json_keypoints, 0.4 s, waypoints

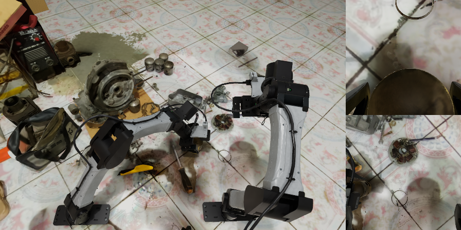R 275 -323 312, 47 0 -88, 0 -100 0, 98. L 276 -178 55, -13 -59 -80, -98 19 1, 77. Camera -132 -38 875, 57 -3 -82, -2 -100 2
{"right": {"points": [218.3, -322.8, 417.5, 274.4, -263.7, 311.4, 274.8, -381.9, 311.6]}, "left": {"points": [290.9, -106.9, 150.6, 228.0, -168.6, 55.8, 323.4, -187.4, 54.6]}}

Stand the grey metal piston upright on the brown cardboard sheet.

{"right": {"points": [218.3, -322.8, 417.5, 274.5, -263.7, 311.4, 274.8, -381.9, 311.7]}, "left": {"points": [289.7, -102.9, 148.8, 257.6, -169.5, 52.6, 293.3, -175.9, 51.9]}}
